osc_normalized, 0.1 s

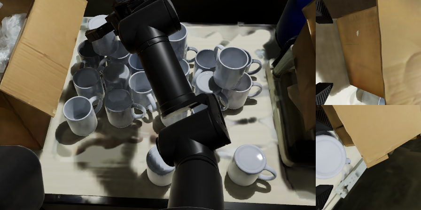R 717 -16 183, 50 58 -64, 76 -65 0, 102. L 265 336 137, 78 -24 -58, -28 -96 3, 108. Camera -2 -200 862, 54 1 -84, 1 -100 -1

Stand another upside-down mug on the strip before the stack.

[0.000, -0.005, -0.006, -0.005, 0.000, -0.002, -0.89, 0.000, 0.000, 0.000, 0.000, 0.000, 0.000, -1.00]
